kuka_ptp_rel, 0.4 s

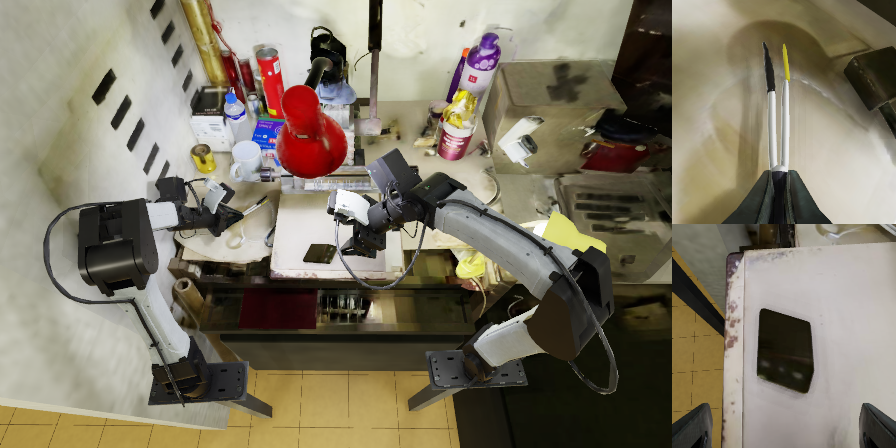R joints 37 84 73 -47 -29 -37, 241 -30 203, 8 66 -75, 99 -13 -1, 72. L joints 10 115 62 -10 48 43, 426 259 32, 43 -67 -60, -75 -64 17, 8. Camera -137 -5 855, 53 -1 -85, -5 -100 -2

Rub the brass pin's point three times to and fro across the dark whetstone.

R: GRIP(71.8)
L: PTP_REL {A1 -0.16, A2 1.42, A3 -1.66, A4 4.22, A5 -0.59, A6 -2.47}
L: GRIP(0.0)
